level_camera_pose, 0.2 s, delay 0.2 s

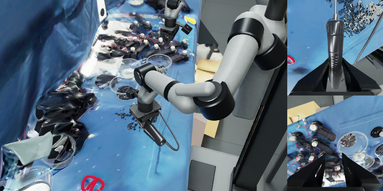R 131 755 1232, 0 100 0, -47 0 -88, 43. L 7 802 708, 1 100 0, 85 -1 53, 33. Camera 900, 0 68 74, 100 0 0
R533689558500600500453500412043 L502700427501600500585499553033

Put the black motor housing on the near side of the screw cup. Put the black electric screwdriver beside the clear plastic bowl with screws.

R538689573501600501453501412044 L513700451500600500596500527000
